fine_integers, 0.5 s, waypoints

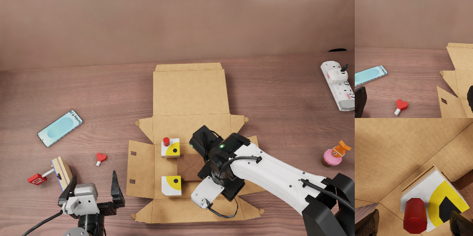R 244 -64 70, 0 -2 -100, 70 71 -1, 63. L 246 262 191, 100 5 -8, 5 -100 3, 97. Camera 10 55 898, 49 -1 -87, -4 -100 -1
24373,-6357,7019,11852,29029,-244,6328,24555,26161,19062,-22958,-937,-21290,9680

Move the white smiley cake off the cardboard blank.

24310,-6739,6332,12096,28954,-106,6262,24554,26160,19070,-22956,-937,-21293,9680
